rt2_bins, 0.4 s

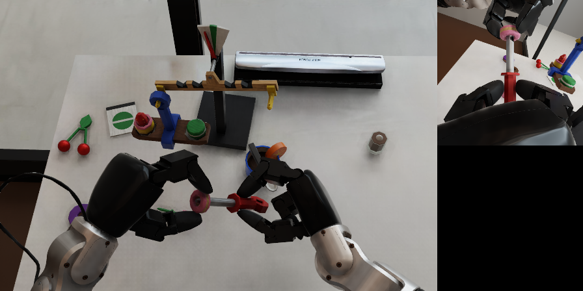R 260 -40 97, 9 96 -26, 95 0 32, 14, tips -12 67 124, -12 90 121, -48 37 56. L 239 15 154, -5 -87 -50, 67 -40 63, 26, tips 22 69 122, 26 103 127, 51 42 48. Camera -3 -26 708, 50 2 -87, -2 -100 -4

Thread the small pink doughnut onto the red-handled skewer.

0 128 128 128 128 128 128 255 128 128 128 128 128 128 128 128 128 130 123 123 128 128 128 202 128 128 128 128 128 128 128 128 128
